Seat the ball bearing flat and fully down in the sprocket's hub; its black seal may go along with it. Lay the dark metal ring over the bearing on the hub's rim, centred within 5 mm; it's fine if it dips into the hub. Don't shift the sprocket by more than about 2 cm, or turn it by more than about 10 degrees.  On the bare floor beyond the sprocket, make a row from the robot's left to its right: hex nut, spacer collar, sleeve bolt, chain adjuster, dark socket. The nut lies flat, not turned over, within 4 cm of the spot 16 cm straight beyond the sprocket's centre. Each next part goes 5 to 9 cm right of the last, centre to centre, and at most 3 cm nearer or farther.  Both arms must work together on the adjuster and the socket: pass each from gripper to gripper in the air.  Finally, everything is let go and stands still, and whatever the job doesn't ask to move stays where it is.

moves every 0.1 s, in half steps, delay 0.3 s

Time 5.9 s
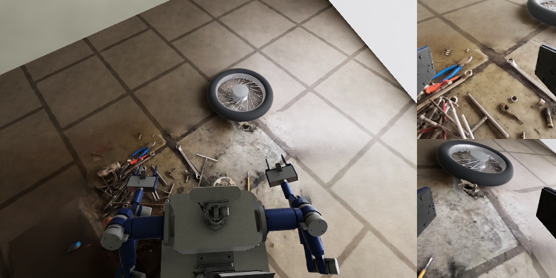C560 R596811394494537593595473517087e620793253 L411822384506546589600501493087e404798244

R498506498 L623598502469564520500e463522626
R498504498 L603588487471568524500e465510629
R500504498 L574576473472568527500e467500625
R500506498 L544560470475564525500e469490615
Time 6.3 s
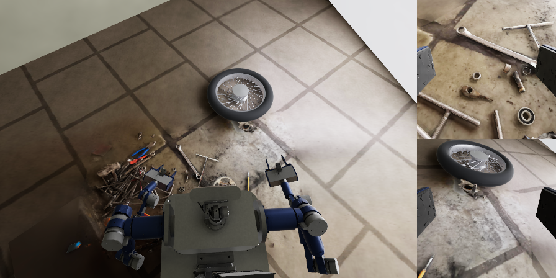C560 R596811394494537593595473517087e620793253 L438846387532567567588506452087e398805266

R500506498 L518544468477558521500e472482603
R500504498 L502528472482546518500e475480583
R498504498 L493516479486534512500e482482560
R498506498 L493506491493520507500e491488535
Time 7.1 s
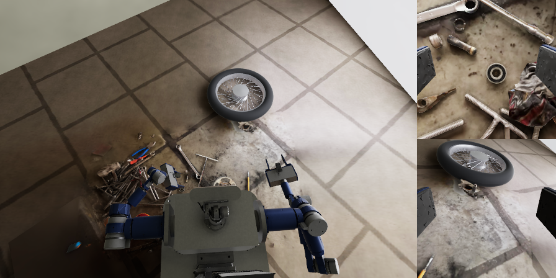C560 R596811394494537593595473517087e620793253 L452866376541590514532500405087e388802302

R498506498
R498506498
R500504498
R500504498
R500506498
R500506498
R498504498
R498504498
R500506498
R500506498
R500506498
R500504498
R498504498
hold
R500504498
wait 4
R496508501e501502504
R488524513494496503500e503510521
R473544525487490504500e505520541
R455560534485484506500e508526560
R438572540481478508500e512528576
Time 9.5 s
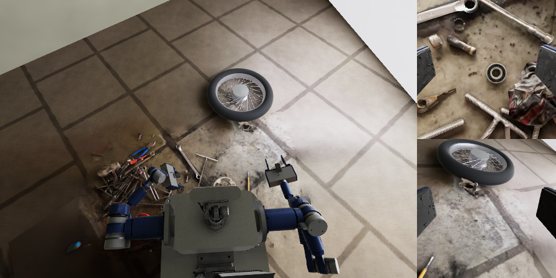C560 R595813394494539592595474518087e620794254 L452866376540591514531500405087e388802303

R422578540477472505500e514528595
R408578538475464503500e514524607
R401576531474458499500e515516617
R404570522474454497500e518504621
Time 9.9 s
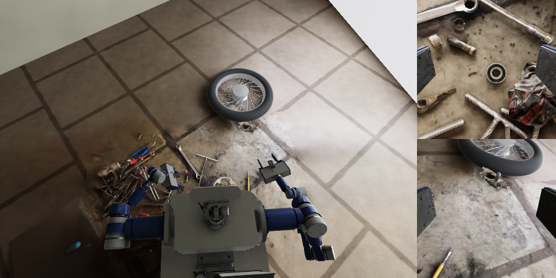C560 R584827402479550584592481534087e622799268 L452866376540591514531500405087e388802303

R414564511477452493500e518494621
R431558503477452489500e519482617
R454548496479454487500e517474613
R477538493482458485500e519466601
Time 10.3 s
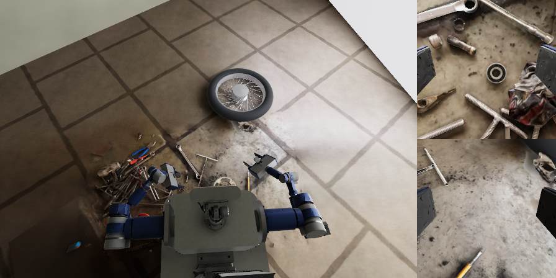C560 R563844407456565562575489565087e626801293 L452866376540591514531500405087e388802303

R497530494482462485500e516462591
R511520495486468486500e514462577
R519512496489476489500e513466558
R519508496491484491500e511472540
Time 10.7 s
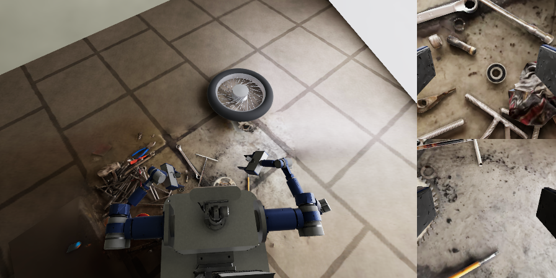C560 R554855405447578533548495588087e629796315 L452866376540591514531500405087e388802303

R512504500495492495500e507484523
R504500501e503494506
hold
hold
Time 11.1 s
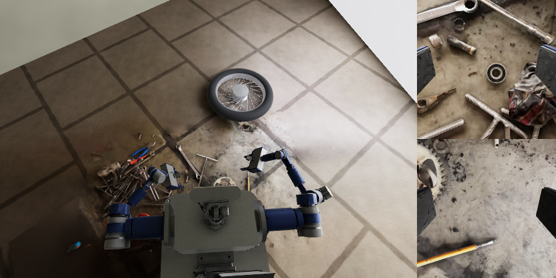C560 R557857404449584519533499594087e632789327 L452866376540591514531500405087e388802303

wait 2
L502506500e496500499
L506522501500496498500e488496500
L508542499502494498500e478492501
L507558495502494498500e469488504
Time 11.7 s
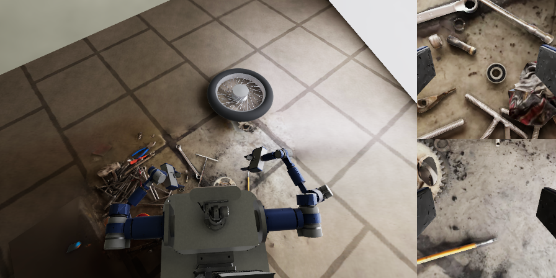C560 R557857404449584518532499595087e632789328 L452866376540591513531500405087e387802303

L503564490500494498500e467486508
L498566484500492498500e467484508
L494560481500494498500e469486504
L490548483500496498500e477488503
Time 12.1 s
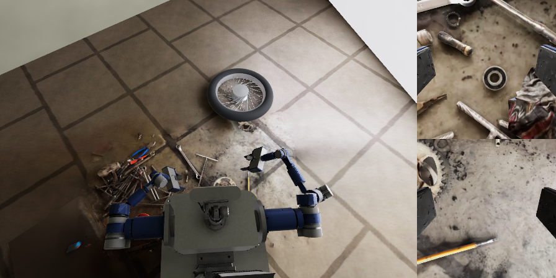C560 R557857404449584518532499595087e632789328 L454876375541590516536500407087e382800303

L491528489e486492502
L497510496e494496501
hold
hold
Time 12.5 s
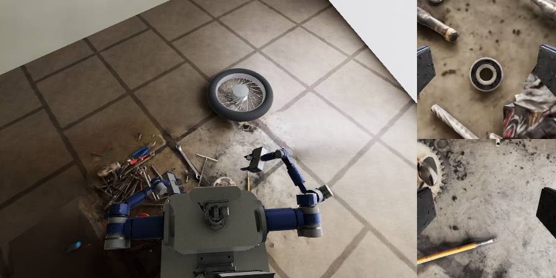C560 R557857404449584518532499595087e632789328 L453888372542589518540500408087e377797304

hold
hold
L500510500500500500485
L500516500500500500485
L502514500
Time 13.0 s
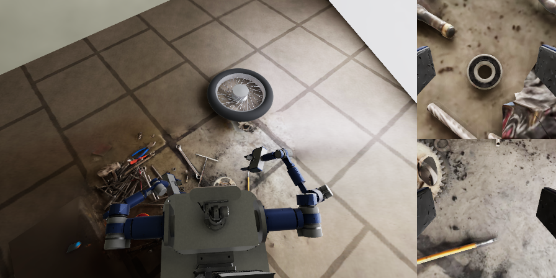C560 R557857404449584518532499595087e632789328 L452888371542589518540500408087e376797304

L502508500e513510490
L502506500500500500484e514510488
L502508500500498500484
L502510500
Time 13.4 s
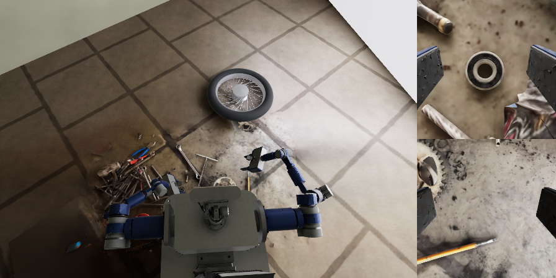C560 R557857404449584518532499595087e632789328 L452891372542589518540500408072e377798304

L500510498
L500508500
L500506500
hold
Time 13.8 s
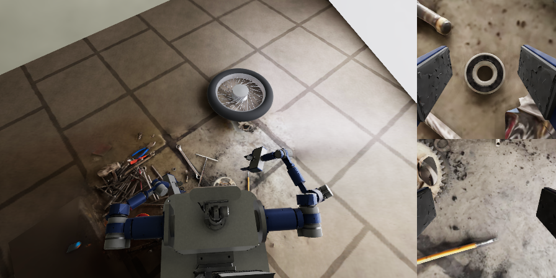C560 R557857404449584518532499595087e632789328 L453893372542589518540500409056e380799303

hold
hold
hold
L500508500500500500495
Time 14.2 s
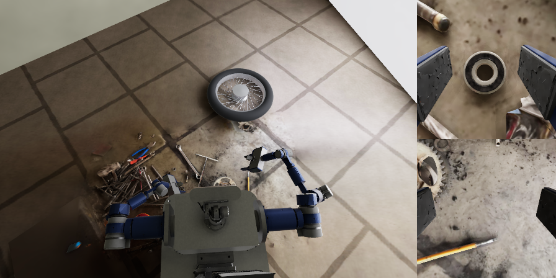C560 R557857404449584518532499595087e632789328 L453894372541589518540500408056e380799303

L500516498500500500495
L500512498
L500508500
L500504500500500500460
L500500500500500500460
L500500500500500500462
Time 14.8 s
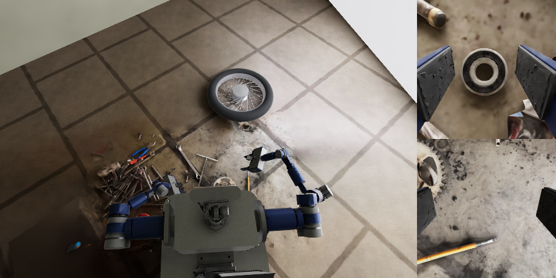C560 R557857404449584518532499595087e632789328 L453896371541589518540500408052e381800303

L500500500500500500462
L500500500500500500462
L502474500
L506450501
